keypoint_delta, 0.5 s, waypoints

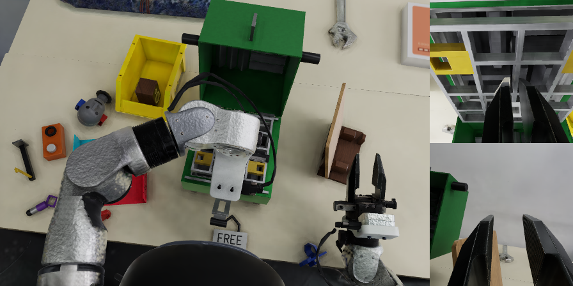R 243 507 188, 0 -53 85, 98 -15 -9, 22. L 32 569 233, 4 97 24, -98 -1 20, 4. Camera 683, 0 92 40, 100 0 0

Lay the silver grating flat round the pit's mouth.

R500500500496500500504499500 L505511503493502493484503494
